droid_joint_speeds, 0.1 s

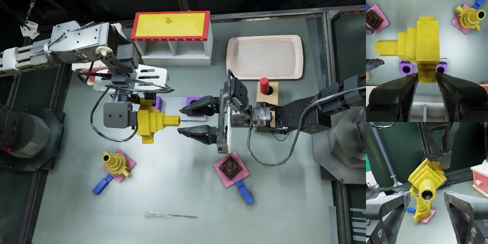R joints 1 -9 62 2 -54 13, -6 -55 211, 0 100 1, 97 0 -26, 45. L joints 6 17 -23 -5 97 95, 35 30 233, -8 0 -100, 0 100 0, 26. Camera -241 -192 854, 33 20 -92, 7 -98 -18

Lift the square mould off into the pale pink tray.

[0.00, 0.08, -0.12, 0.00, 0.03, 0.00, 0.30, 0.00, 0.00, 0.00, 0.00, 0.00, 0.00, 0.80]
